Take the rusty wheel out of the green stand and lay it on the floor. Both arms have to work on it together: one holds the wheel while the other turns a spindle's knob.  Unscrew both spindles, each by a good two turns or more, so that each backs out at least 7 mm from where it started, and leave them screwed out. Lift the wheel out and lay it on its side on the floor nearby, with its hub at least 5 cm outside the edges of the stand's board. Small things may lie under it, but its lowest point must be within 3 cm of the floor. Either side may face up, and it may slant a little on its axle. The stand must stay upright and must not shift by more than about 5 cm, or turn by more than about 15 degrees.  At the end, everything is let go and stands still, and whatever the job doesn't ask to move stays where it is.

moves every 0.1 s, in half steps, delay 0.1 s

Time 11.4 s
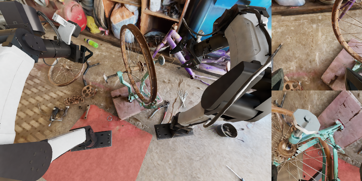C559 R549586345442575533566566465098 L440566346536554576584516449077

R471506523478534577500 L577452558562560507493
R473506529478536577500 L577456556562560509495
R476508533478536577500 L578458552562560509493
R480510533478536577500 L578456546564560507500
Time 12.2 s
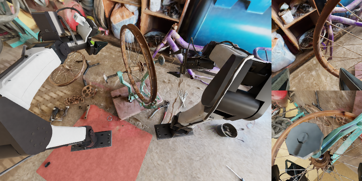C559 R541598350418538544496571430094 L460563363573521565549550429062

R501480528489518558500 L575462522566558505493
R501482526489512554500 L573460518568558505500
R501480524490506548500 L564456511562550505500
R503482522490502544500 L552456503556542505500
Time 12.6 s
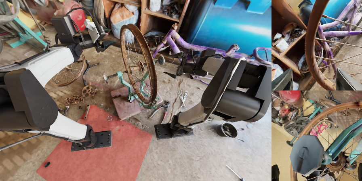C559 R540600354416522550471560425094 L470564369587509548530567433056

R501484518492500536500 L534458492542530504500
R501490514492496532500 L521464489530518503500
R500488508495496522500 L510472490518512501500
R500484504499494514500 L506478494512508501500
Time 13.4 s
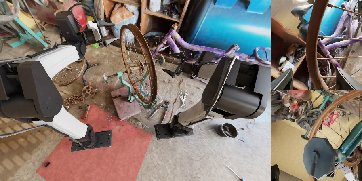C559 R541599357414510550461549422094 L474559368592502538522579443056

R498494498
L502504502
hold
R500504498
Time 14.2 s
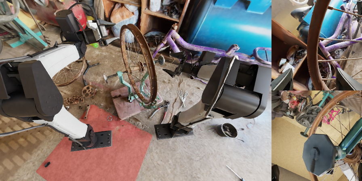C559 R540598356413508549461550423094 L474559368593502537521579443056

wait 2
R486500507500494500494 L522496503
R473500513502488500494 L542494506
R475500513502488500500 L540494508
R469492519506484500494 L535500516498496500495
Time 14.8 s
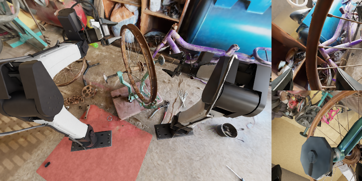C559 R538600357411508546463547420088 L480557367594502534519580443056

R471482523508484498494 L527506523498494500495
R469480523510482498500 L527508525498492500500
R473484519510486498500 L523506521498494500500
R477488513508488500495 L521504517498494500500
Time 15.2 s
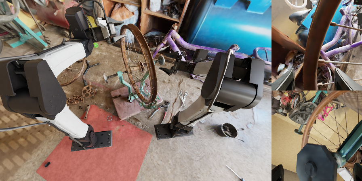C559 R534599359408508539469549419083 L485557369594502535519580443051

R479490511506490500495 L513502517498494500500
R481488511506490500500 L511504519498494500500
R483486513506490500500 L513506517498494500500
R483484515508490500500 L513506517
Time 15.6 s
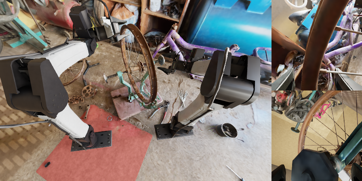C559 R531599360407507536472549418078 L488557370593502536520580443051

R485486513506490500500 L511506515
R488488509504494500490 L505504512498496500487
R494488508504496498490 L502504510498496500487
R496488506506496498477 L498504508498496500460
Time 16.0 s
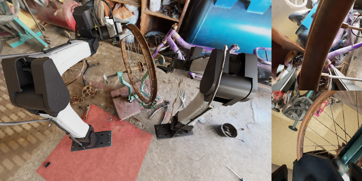C559 R529599361406506533474549417069 L490557371593502536520580443039

R496488506506496498482 L498506508498496500461
R496490506543496486491 L498506506498496500478
R496494500575492474500 L500510502490500500486
R496494500610492461500 L500510500490500498486
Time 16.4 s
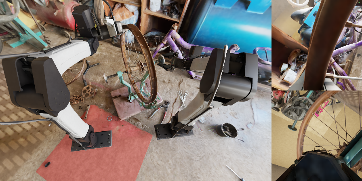C559 R530598361406507533476557421054 L489557372592502538521582446014

R494494500630490454500 L502508500490500498486
R494494500645488449500 L500508498490500498490
R490492498657486444494 L502508498490502498490
R486492497665484440493 L502508498492502498490
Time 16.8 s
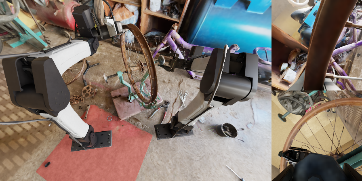C559 R532599362407508535489587452060 L489557373592502539521581446014

R484492495675484436492 L502506498492502500490
R478492493649484445491 L502506496492502500490
R472494491620484456492 L502506496494502500490
R468500490580486470527 L502504496494502500490
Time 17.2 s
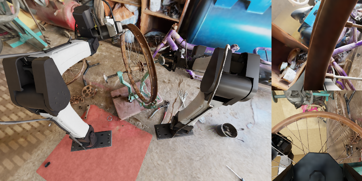C559 R534597364408508538510599505057 L489557373592502539521581445014

R467504488549488480528 L502504494494502500490
R475508489480494507517 L502504494494502500490
R494508494427504526500 L502502496
R502506496386508541500 L502502496
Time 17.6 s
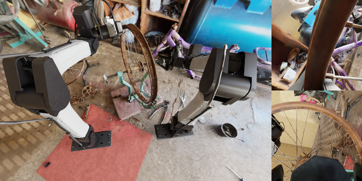C559 R529597363406508533512598513084 L489557373592502539521581445014

R502506496364508547500 L502502496
R502504496355510551500 L502502496
R502502498349510553500 L502502496
R504500500388508539482 L502502496
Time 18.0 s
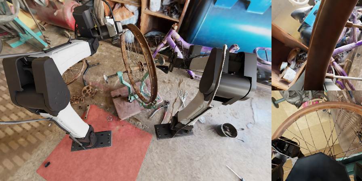C559 R528598362405507531490586451084 L489557373592502539521581445014

R504498500429506525482 L502502496
R504498500461504512475 L502502496
R504498502482502507484 L502502496
R504498502531500489492 L502502496
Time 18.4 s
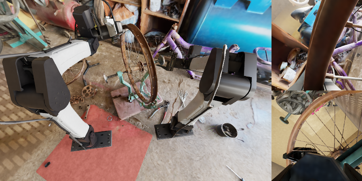C559 R528598361405506531482569430056 L489557373592502539521581445014

R502500500575498474495 L502502496
R502500500618496458495 L502502496
R502500500653494445495 L502502496
R502500502673492438504 L502502496
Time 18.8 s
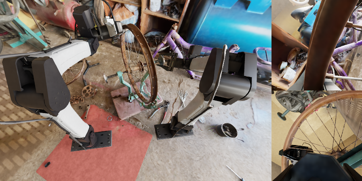C559 R529598361405506531489585449058 L489557373592502539522581445014

R502500502683492435490 L502502494
R500500500500500500504 L500500500500500500490
R500500500500500500500
R500500500490500504500
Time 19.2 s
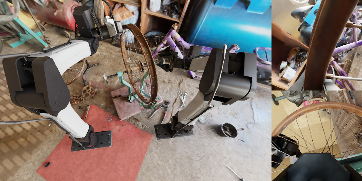C559 R529598362405507531497596471058 L489557373592502540522581445014

R500500500492500504500
R500500500492500504500
R500500500492500504500
R500500500492500504500
R500500500492500502500
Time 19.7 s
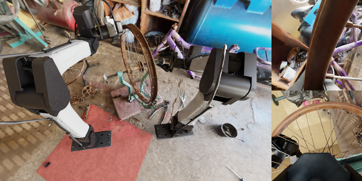C559 R529598362405507531497595470058 L489557373592502540522580445014

R500500500492500502500
R500500500494500502500
hold
hold
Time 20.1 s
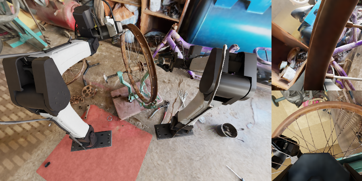C559 R529598362405507531496595469058 L489557373592502540522580445014

hold
hold
R500500500500500500533
R500500500500500500533
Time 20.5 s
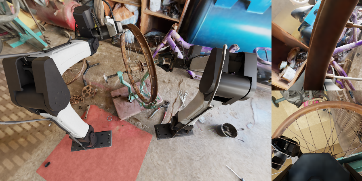C559 R529598361405507531495594465069 L489557373592502540522580445014

R500500500506500498520
R500498502508500498500
R500498502510500496500
R500498502508500496500
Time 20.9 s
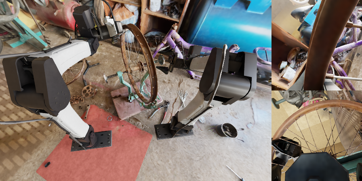C559 R529598362405507531495593464089 L489557373592502540522580445014

R506510500498504492509
R514520501489510485509
R522524505479516471505
R528530505470524458500
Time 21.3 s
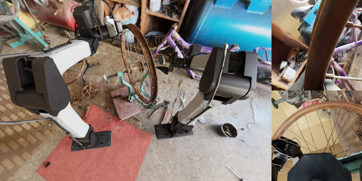C559 R529598362406511533498593464098 L489557373592502540522580445014

R528532501462526448500
R526530493459524442500
R523520485453524440500
R521510481449524439500
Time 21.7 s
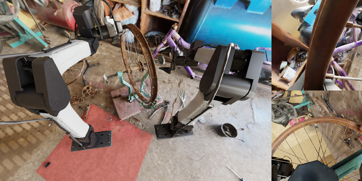C559 R534602365416538539513584447098 L489557373592502540522580445014

R517510473443524439500
R518514469437526441500
R524514465433528439500
R526516463431528439500
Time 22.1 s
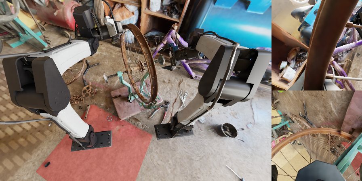C559 R535602364434567534528564429098 L489557373592502540522580445014

R526520461429526436500
R528528455427524434500
R522526453429522434500
R520518453435518435500
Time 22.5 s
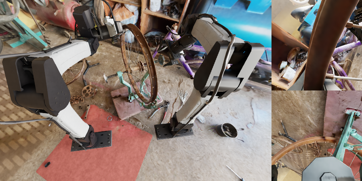C559 R536602363457589517536534413098 L489557373592502540522580445014

R512512461450512448500
R506508464464508460500
R514508465473508473500
R518504469481508479500
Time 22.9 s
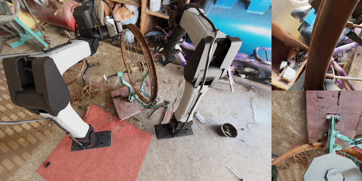C559 R534602362473596504539514409098 L489557373592502540522580445014

R521504475487506483500
R521504479489506485500
R517504483491504488500
R515504483490504490500
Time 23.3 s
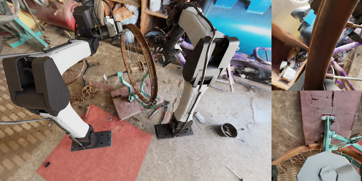C559 R535602360476597501538511408098 L489557373592502540522580445014

R513504485492502492500
R508502490494502494500
R504502494
hold
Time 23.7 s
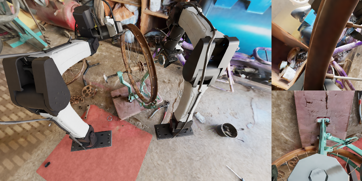C559 R537603359480598499537506407098 L489557373592502540522580445014

hold
hold
hold
R498500500500498502460
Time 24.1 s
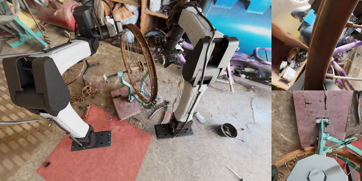C559 R537603358481598498537506407098 L489557373592502540522580445014

R498500500500498502460
R498500500500500502474
R498500500500500502491
R498500500500500502491
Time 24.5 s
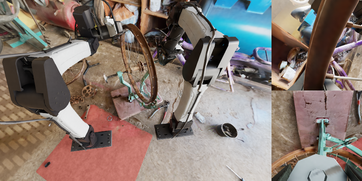C559 R537603358480598498537506407063 L489557373592502540522580445014

R498500500500498502491
R493498512514498507490
R489494525525498511490
R489490529545498518490
R486486533561496525490
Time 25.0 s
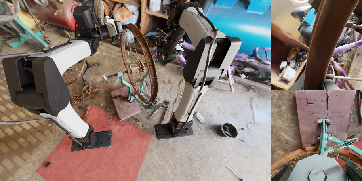C559 R537603359478597504536512408063 L489557373592502540522580445014

R486484535571496529490
R486480537575496530490
R486476535575496530490
R486472533577496532490
